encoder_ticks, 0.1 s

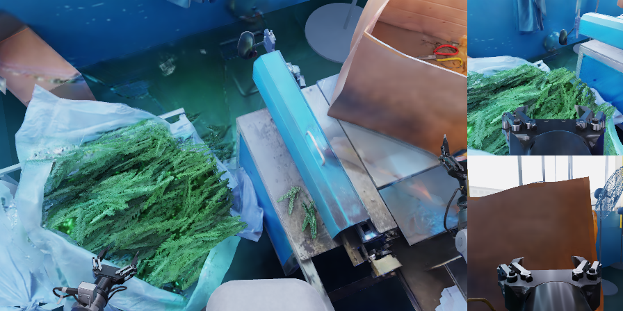R joints -7 -16 -53 96 97 28 -4, 522 -637 258, 99 -12 0, -12 -99 -1, 87. L joints 120 -71 -71 -136 -26 30 29, 299 336 21, 79 -19 -58, -25 -97 -2, 88. Camera 52 6 1213, 42 -1 -91, -4 -100 0
1972,1865,1445,3145,3153,2368,2006,87,3410,1238,1243,497,1749,2385,2383,88

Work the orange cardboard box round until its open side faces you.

1979,1862,1420,3047,3206,2388,1872,88,3410,1238,1243,497,1749,2385,2383,88
